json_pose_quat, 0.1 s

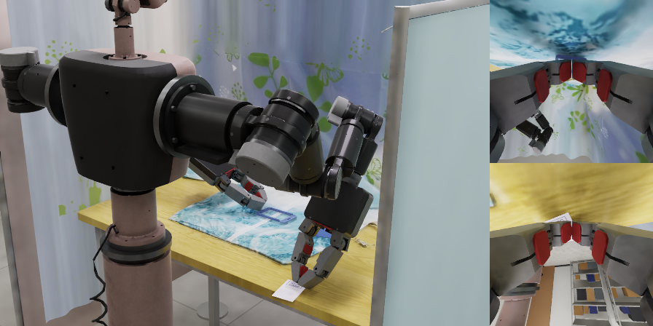R 224 -309 15, -56 11 -82, -26 -96 5, 10. L 528 24 27, 15 -85 -50, 98 18 0, 3. Camera -843 -989 752, 74 59 -33, 62 -78 0
{"right": {"position": [0.224, -0.309, 0.015], "rotation": [0.016, -0.945, 0.134, 0.298], "gripper": 0.010}, "left": {"position": [0.528, 0.024, 0.027], "rotation": [0.383, 0.554, 0.666, -0.322], "gripper": 0.003}}

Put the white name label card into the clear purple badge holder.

{"right": {"position": [0.223, -0.310, 0.013], "rotation": [0.016, -0.944, 0.138, 0.300], "gripper": 0.011}, "left": {"position": [0.528, 0.024, 0.028], "rotation": [0.382, 0.554, 0.665, -0.322]}}
